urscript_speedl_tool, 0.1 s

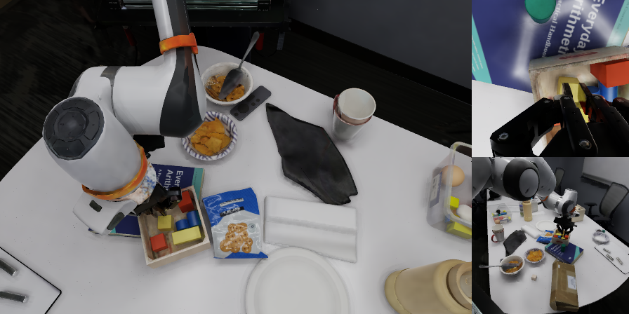R -168 622 187, 3 100 3, 98 -4 18, 15. Camera 732, -1 89 45, 100 1 0

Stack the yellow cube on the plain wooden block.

speedl(in_tool([0.002, 0.003, 0.032, 0.00, 0.00, 0.00]), a=5)
rq_move(208)
